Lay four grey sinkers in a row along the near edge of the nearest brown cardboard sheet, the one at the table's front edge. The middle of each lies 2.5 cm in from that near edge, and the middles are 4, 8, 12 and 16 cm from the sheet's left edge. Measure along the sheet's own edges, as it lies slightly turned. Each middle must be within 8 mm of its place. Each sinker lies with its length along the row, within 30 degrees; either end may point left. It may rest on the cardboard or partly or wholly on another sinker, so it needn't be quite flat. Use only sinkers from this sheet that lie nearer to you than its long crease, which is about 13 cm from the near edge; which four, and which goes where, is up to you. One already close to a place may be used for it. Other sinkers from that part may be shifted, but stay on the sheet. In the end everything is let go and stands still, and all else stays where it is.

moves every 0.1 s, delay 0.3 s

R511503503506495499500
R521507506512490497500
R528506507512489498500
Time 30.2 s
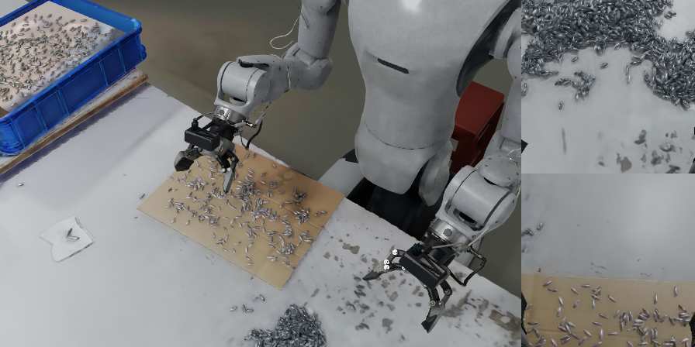C548 R470711429463563431412501548121e535703533 L562706356442559444432501573121e646699445

R530506508510490499500
R534509509510491498500e490496512
R534511510510491498500e487496513
R534511511510491499500
R534510511510491498500
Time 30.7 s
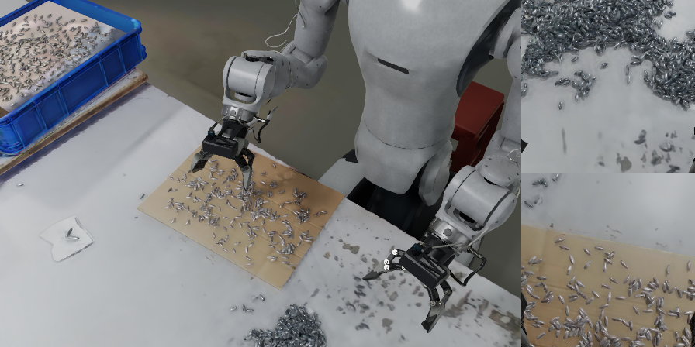C548 R484714433476576439406498534121e531702535 L562706356442559444432501573121e646699445

R535510510510491498500e468490513
R535510509510491498500e436476520
R530511512511490500500
R526510512511490502500
R525508510509492501500e444469495
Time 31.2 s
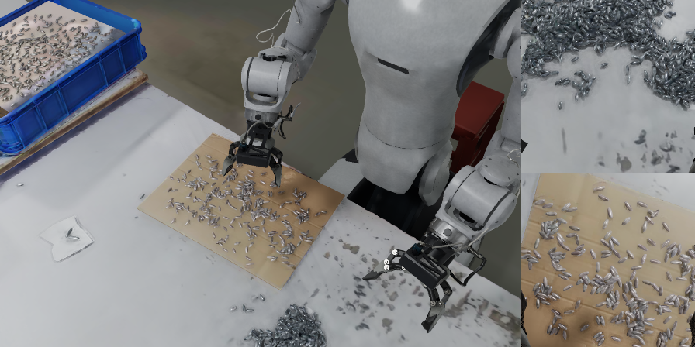C548 R503720438490586450402500520121e520698540 L562706356442559444432501573121e646699445

R518506508508493501500e455472491
R513504506506494501500
R511503504504496501500
R510503504505496500500e479484488
R509502503505495499500e477482486
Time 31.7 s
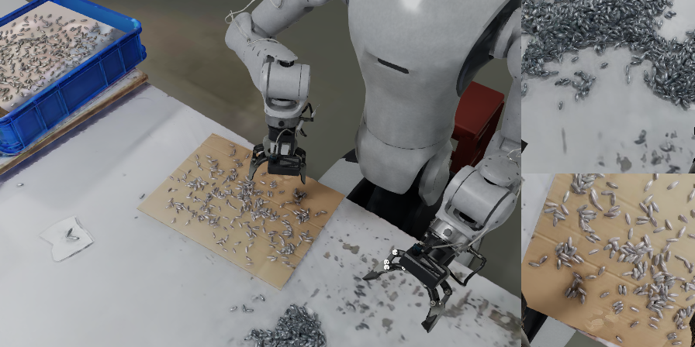C548 R515724442496593463400498506121e496685540 L562706356442559444432501573121e646699445

R503501501504496501500
R503501501504497500500
R505502502504497499500
R503501501503497500500
R504502502504497500500e487487488
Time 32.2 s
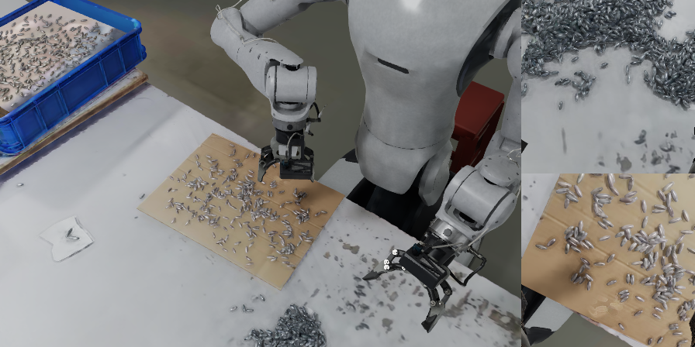C548 R521726444500596471400500499121e487679534 L562706356442559444432501573121e646699445

R502501501503498500500e488486490
R498500499
R498500499
hold
hold
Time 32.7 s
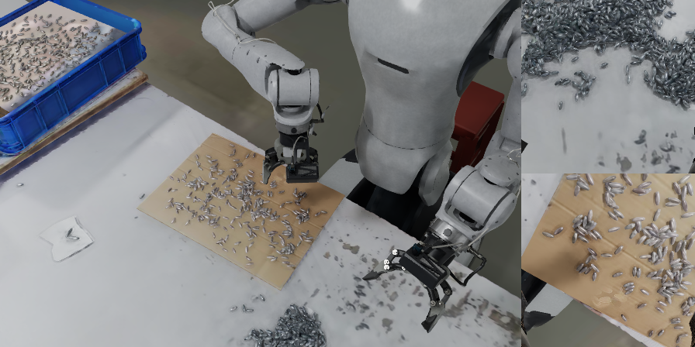C548 R522727445502597475400500495121e483675530 L562706356442559444432501573121e646699445

hold
R501502501500492501460
R503504501501484502460
R506508503501482503460
R508510503501482503460e490487493
R510512504502482502460e489485491
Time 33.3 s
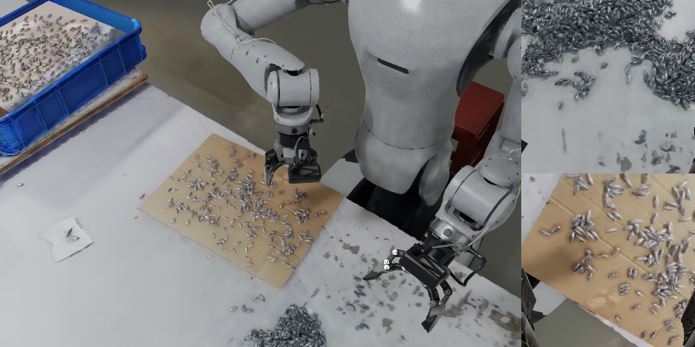C548 R523727445503597476401499484090e482674529 L562706356442559444432501573121e646699445

R505511503501482504460
R506511503501482503465
R509511504501481502479
R509511503501481503492e495492489
R509511503502482503500e494491487
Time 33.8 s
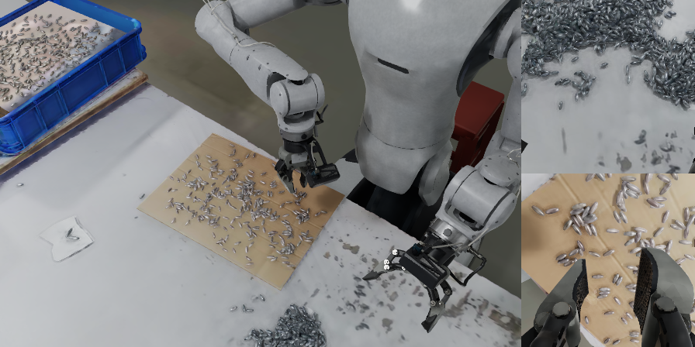C548 R528733447506598479412495452021e479670526 L562706356442559444432501573121e646699445

R507510503502481503500
R508510502501481502500
R508511503501482502500
R508511503501482503500
R508511503501481503500e497494485
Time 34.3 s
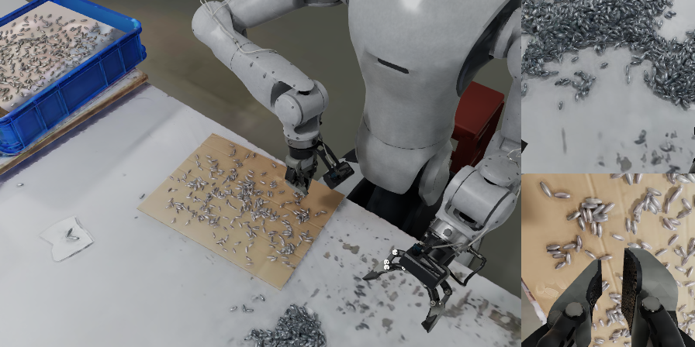C548 R532739449508598484434493425014e478668522 L562706356442559444432501573121e646699445

R509511502501481502500e497492483
R506511502501481503500
R507511502501482503500
R508511502501482503500
R508511502501481503500
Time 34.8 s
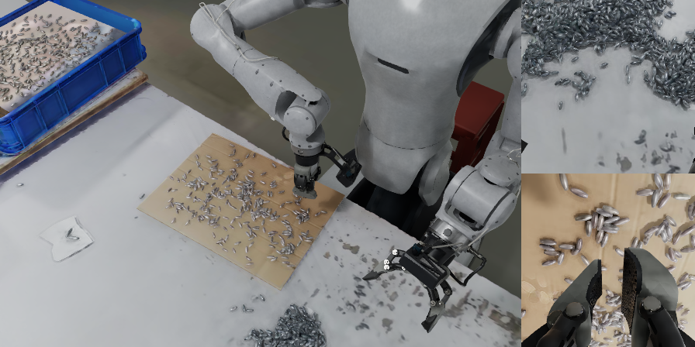C548 R536744451508599488463492408014e478667516 L562706356442559444432501573121e646699445

R508511502501481502500
R508511503501481502500e501497484
R507511502501482503500e501496482
R506511502501481503500
R506511501501481503500
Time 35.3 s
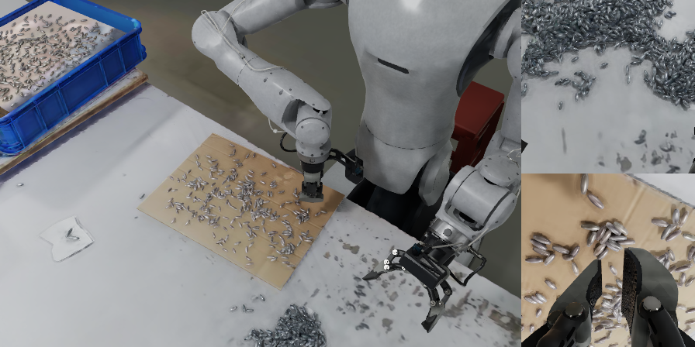C548 R540750453507599493496493400014e479668510 L562706356442559444432501573121e646699445

R506511502502481503500
R506511502502481502500
R505510501501483502500e502489477
R503506501500490502500e500484476
R500504499500491503500
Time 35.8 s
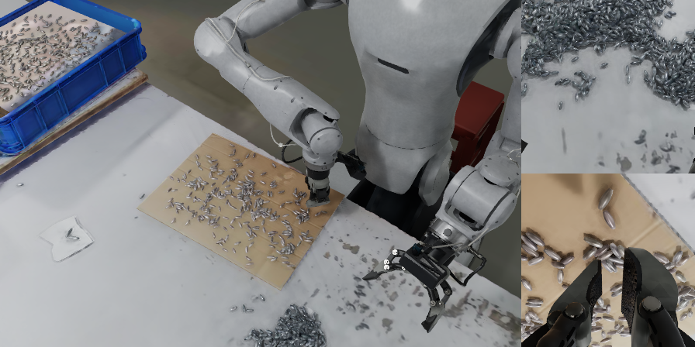C548 R542756454504600497530496405014e480666502 L562706356442559444432501573121e646699445

R501505499500489502500
R503506500501489501500
R502505501501492501500e503485478
R501505500501488502500e504479472
R498504499500482504500
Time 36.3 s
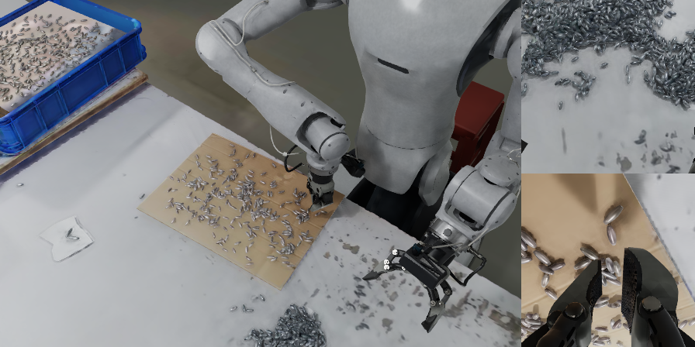C548 R544759455502600499548498412014e482662493 L562706356442559444432501573121e646699445

R499503499500488503500
R501501500501496501500e502495493
Re501496496
hold
hold
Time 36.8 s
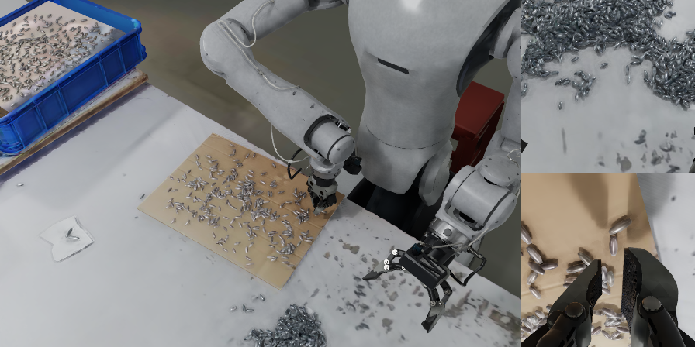C548 R544761455499600500562500422014e483658487 L562706356442559444432501573121e646699445

hold
R500503500
R500506500
R500507501500501500500e504491488
R501505501e505486484
R498503499
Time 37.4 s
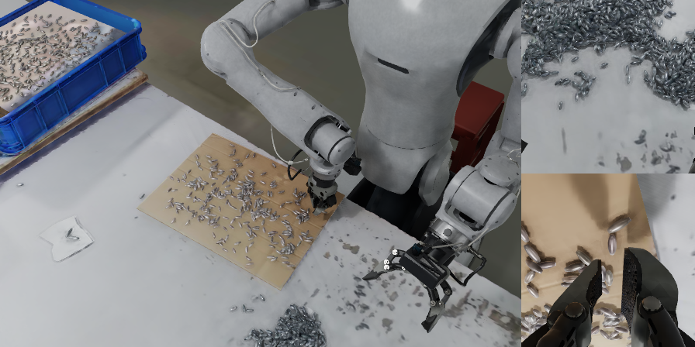C548 R544762455499600500562500421014e484656485 L562706356442559444432501573121e646699445

R499505498
R500507500e506492488
R500505501e506488486
R498502499
R499502499
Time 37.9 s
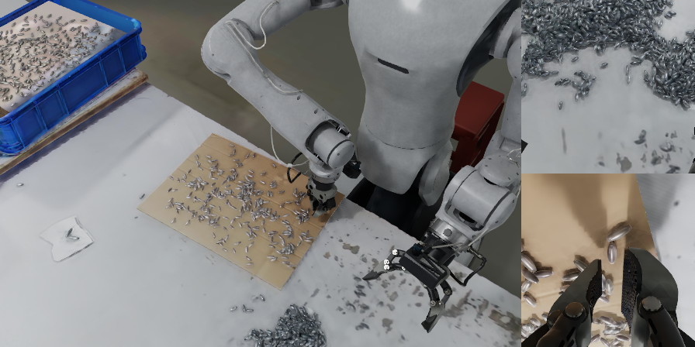C548 R544765455500600500561500421014e486654481 L562706356442559444432501573121e646699445

R500502500
R500503501e505492491
R501503500e506491490
R498502499
hold
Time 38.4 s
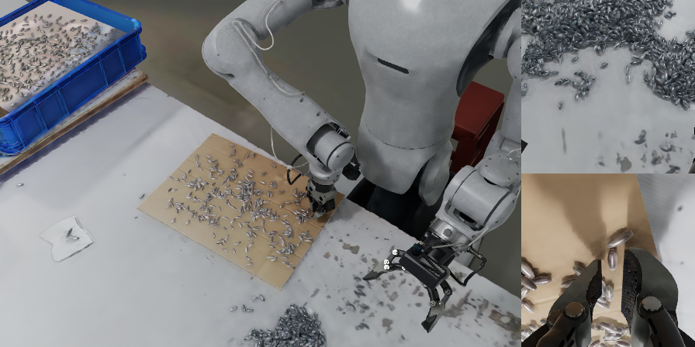C548 R544766455500600500561500421014e487652478 L562706356442559444432501573121e646699445

R500502500
R500500500
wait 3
R500500500500500500486
R500500500500500500486
R500500500500500500495
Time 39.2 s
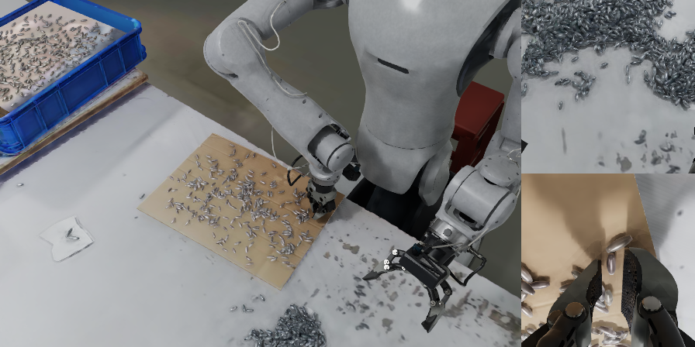C548 R544766455499600500562501421010e488650475 L562706356442559444432501573121e646699445

R500500500500500500495
R500500500500500500495
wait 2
R500496500
R500492500
R500487499e500485495
R500483499e500482495
R499489499
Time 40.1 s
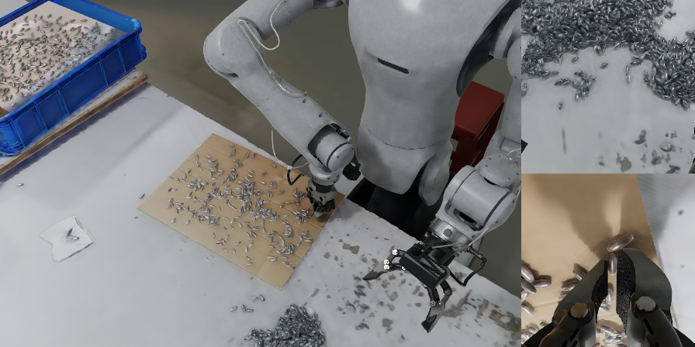C548 R544765455499600500562501421005e488649475 L562706356442559444432501573121e646699445

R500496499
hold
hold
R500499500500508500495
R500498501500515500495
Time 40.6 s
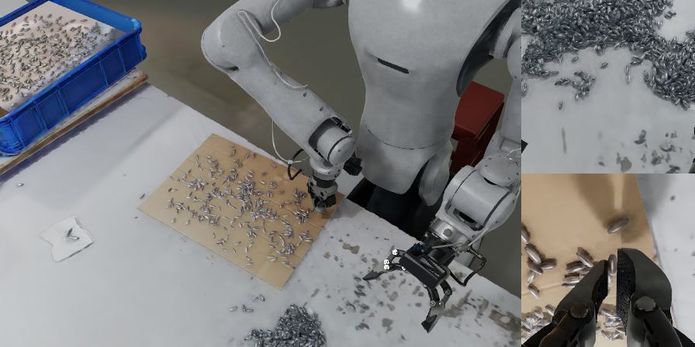C548 R544761455499600500561501421005e488645475 L562706356442559444432501573121e646699445

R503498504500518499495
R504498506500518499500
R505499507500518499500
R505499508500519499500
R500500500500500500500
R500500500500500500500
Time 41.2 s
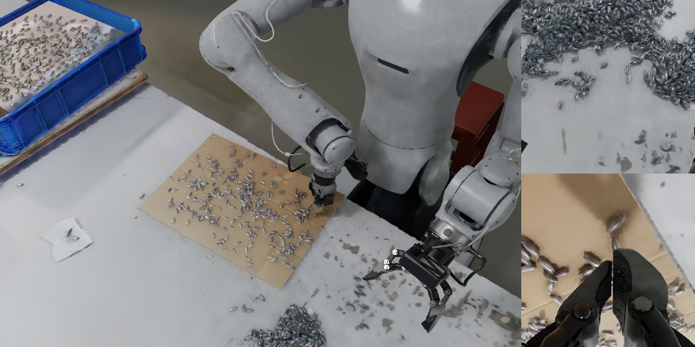C548 R545760456499600499531500405000e486648477 L562706356442559444432501573121e646699445

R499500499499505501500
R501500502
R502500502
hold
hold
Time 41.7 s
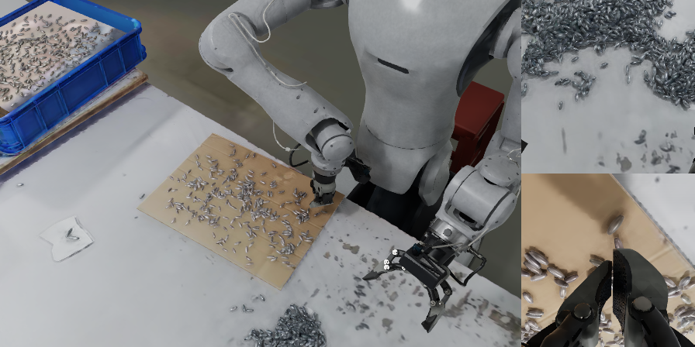C548 R545760456498600499528499404000e485649479 L562706356442559444432501573121e646699445

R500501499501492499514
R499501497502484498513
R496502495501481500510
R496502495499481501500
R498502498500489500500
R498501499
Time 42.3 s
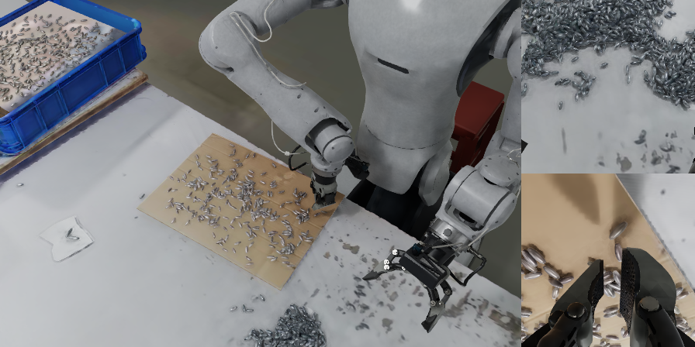C548 R545760456500600501545500410012e486648478 L562706356442559444432501573121e646699445

R498500498
hold
hold
hold
R499504499
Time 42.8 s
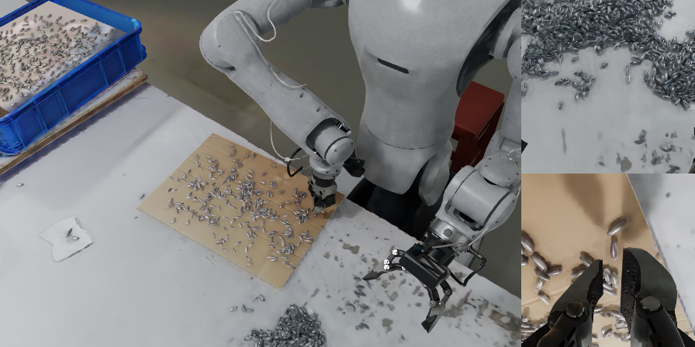C548 R544761455500600500553500415012e487647476 L562706356442559444432501573121e646699445

R498508498
R499511499
R500512500
R500510501
R501507502
R501504502
R501503501
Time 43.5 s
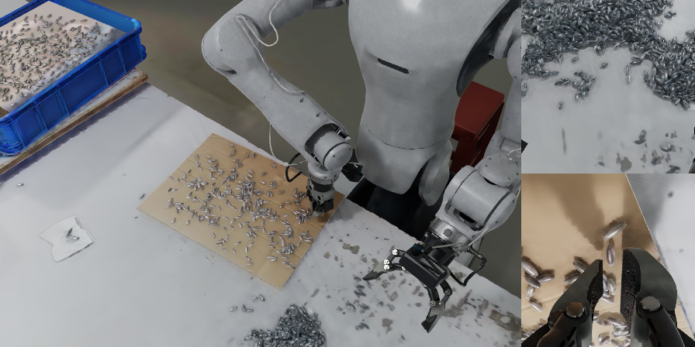C548 R543765454500600500553500415012e488648476 L562706356442559444432501573121e646699445

R501503501500499500488
R501502501500499500488
R501501502500500500495
hold
R501497501
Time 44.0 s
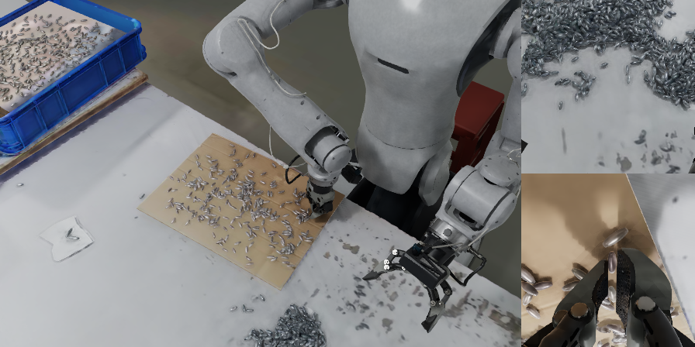C548 R543766454500600500554500416004e488649475 L562706356442559444432501573121e646699445

R501493501
R500487500
R499482498
R499488498
R499495497
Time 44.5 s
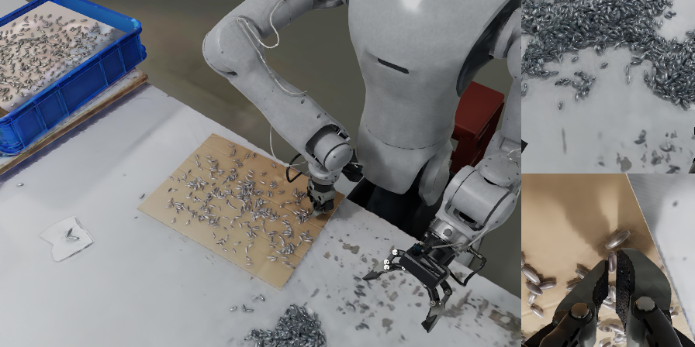C548 R544764455500600501553501415004e488648475 L562706356442559444432501573121e646699445

R499499499
hold
R499499499
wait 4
R500499500500508500496
R500498501500516500496
R503498504500519500496
R505498507500519499496
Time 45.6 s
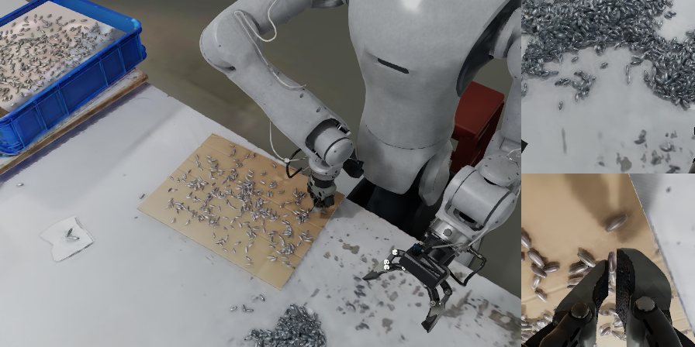C548 R543761454499600500550500413004e486647477 L562706356442559444432501573121e646699445

R506499510501519499496
R506499511501519499496
R508500512500519499496
R508500514500519500496e496518515
R509501516501519500496e496519516
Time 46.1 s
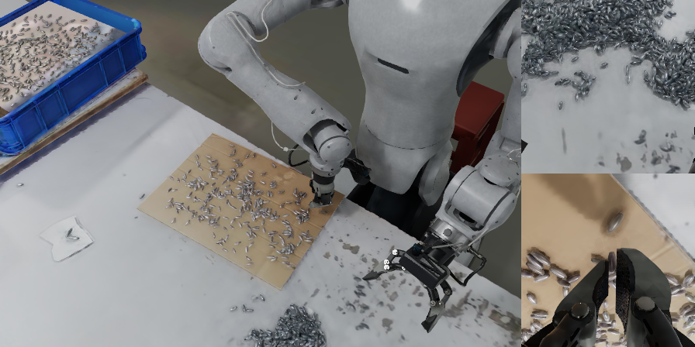C548 R545759457499600500513500401004e484651481 L562706356442559444432501573121e646699445

R511501517501519498496
R510502518501519499496
R510502520501519499496
R512503521501519499496
R511503520501517499496
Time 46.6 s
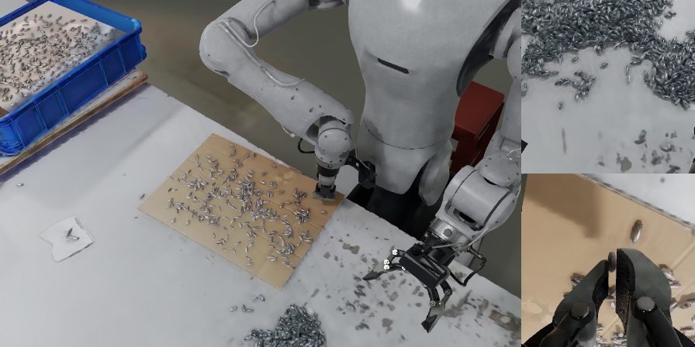C548 R548759463499600500482500402004e483657487 L562706356442559444432501573121e646699445

R508502514501511499496
R506505510501510499496
R504507508501512500496
R504508509501511500496
R503506506500507500496
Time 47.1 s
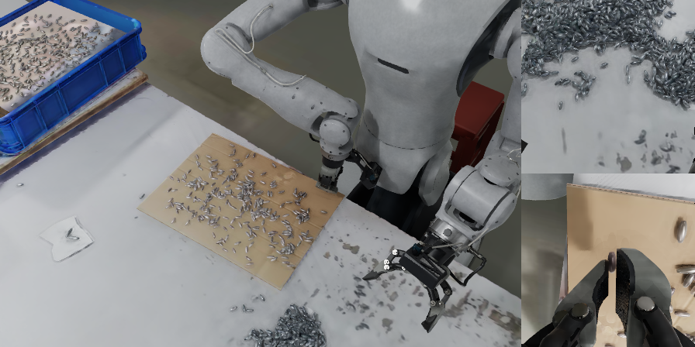C548 R552761469500600500457500410004e483663492 L562706356442559444432501573121e646699445

R502506503
R501507501
R501508501
R501506501
R501505502
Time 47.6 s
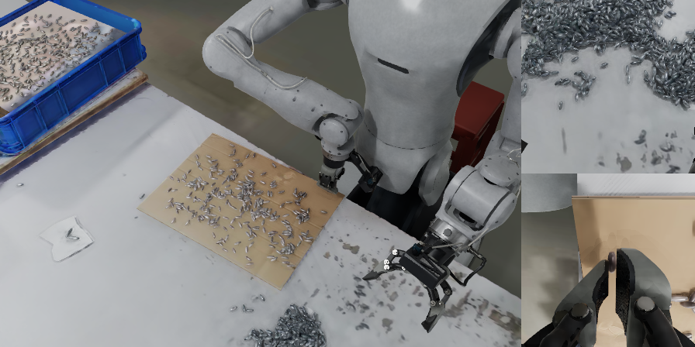C548 R552764471500600500447500415004e484667494 L562706356442559444432501573121e646699445

R501504501
R501503501501500499514
R502502501501500499509
R501501501500500500506
Re501498496
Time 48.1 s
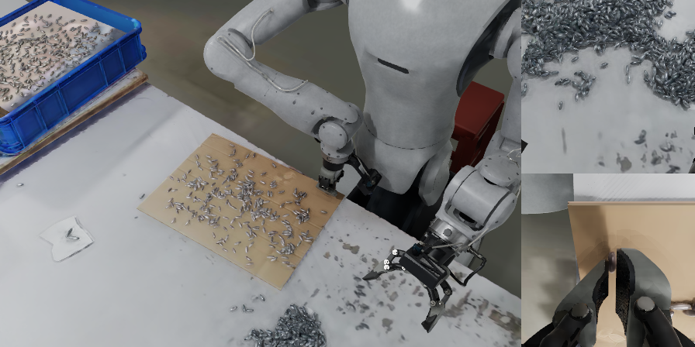C548 R553766471500600501447501415006e484667494 L562706356442559444432501573121e646699445

hold
hold
hold
hold
R500496500
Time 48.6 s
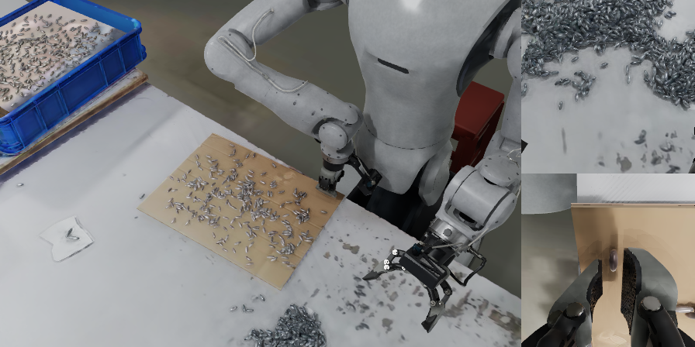C548 R553766472500600501447501415013e484667493 L562706356442559444432501573121e646699445

R500491500
R497484492500495500500
R495479483500490500500
R493486475499491500500
R493494475499493500500
R493499478499495501500
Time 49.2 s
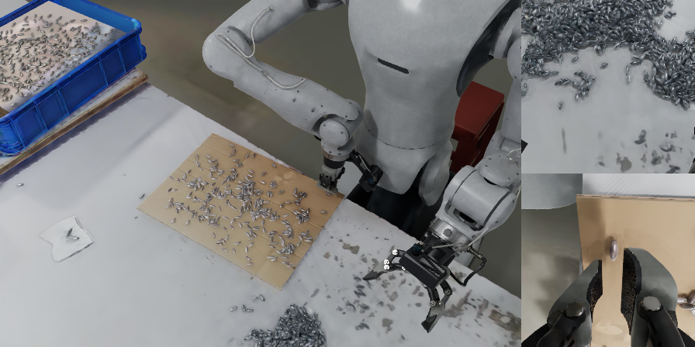C548 R552760470500600502454502411013e484664492 L562706356442559444432501573121e646699445

R495500482499496501500
R497500488
R497501490500497500500
R498502491500496500500
R498503492500496500500
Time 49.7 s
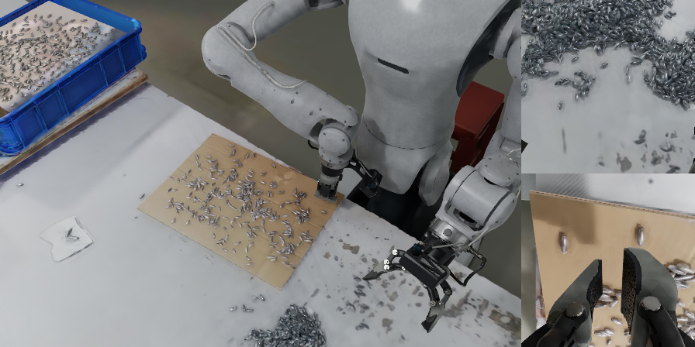C548 R550759460500600501463501407013e484660487 L562706356442559444432501573121e646699445

R498503493500496500500
R497503493499497500500
R497503493499497500500
R498502496
R499501497
